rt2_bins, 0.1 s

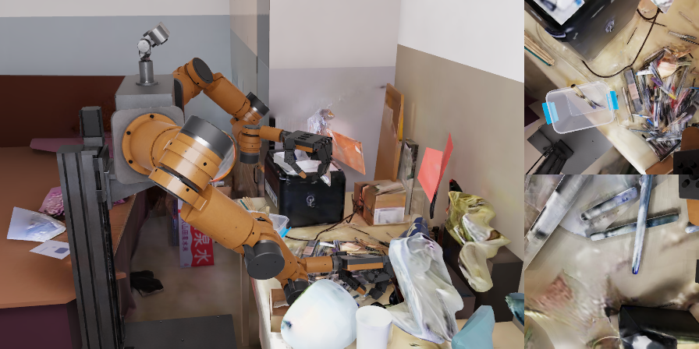R 606 -244 12, 11 -15 -98, -85 50 -17, 19, tips -96 -81 142, -84 -97 142, -59 -112 140, -37 -90 43, -19 -109 34. L 472 89 303, -10 -25 -96, 99 -1 -10, 31, tips -98 79 145, -91 110 149, -67 125 144, -37 90 42, -18 109 36. Camera 32 -1706 984, 13 93 -34, 99 -14 0

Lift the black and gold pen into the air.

0 128 129 128 128 127 129 234 128 128 128 129 130 127 131 133 125 128 128 128 128 128 128 128 128 128 128 128 128 203 128 128 128 128 128 128 128 128 128 128 128 128 128 128 128
